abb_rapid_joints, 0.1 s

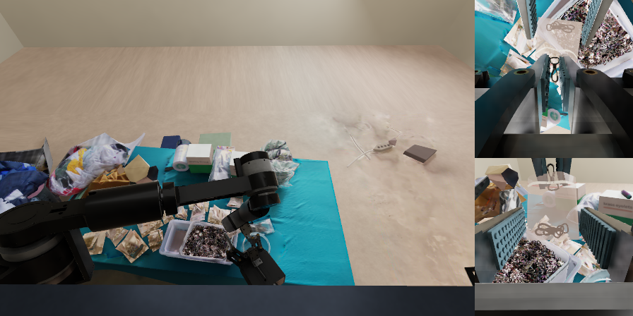R joints -80 70 -70 85 -52 -45, 423 4 172, 84 51 -21, 51 -86 -6, 52. L joints 22 109 -54 133 -90 -111, 442 14 216, 33 20 -92, -57 82 -3, 9. Torso joints 42. Base. Camera 109 -2 908, 66 0 -75, 0 -100 1
T_ROB_R: MoveAbsJ [-80.0,69.7,-69.6,85.4,-52.1,-44.6], vmax, fine, tool0;
T_ROB_R: g_MoveTo 51.7;
T_ROB_L: MoveAbsJ [22.0,109.4,-53.8,132.8,-90.0,-110.9], vmax, fine, tool0;
T_ROB_L: g_MoveTo 9.0;
Set_torso [42.4];
Set_base [0.0,0.0,0.0];

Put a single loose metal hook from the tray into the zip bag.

T_ROB_R: MoveAbsJ [-79.9,69.7,-69.8,85.2,-52.1,-44.6], vmax, fine, tool0;
T_ROB_R: g_MoveTo 47.8;
T_ROB_L: MoveAbsJ [21.9,109.4,-53.8,132.7,-90.0,-110.9], vmax, fine, tool0;
T_ROB_L: g_MoveTo 17.2;
Set_base [0.0,0.1,0.0];
